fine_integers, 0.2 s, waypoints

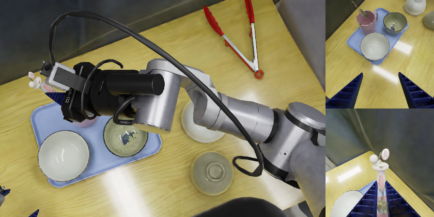R 487 123 227, 51 73 -46, 82 -57 0, 17. L 289 257 204, 37 -53 -77, -82 -57 0, 74. Camera 167 -5 1014, 23 -10 -97, -38 -93 0
48679,12341,22685,-20760,-10804,-12576,1727,28851,25737,20418,23811,-12474,8654,7351

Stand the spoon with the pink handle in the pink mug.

48692,12369,19470,-21113,-10967,-12151,0,28859,25728,20427,23811,-12476,8653,7416
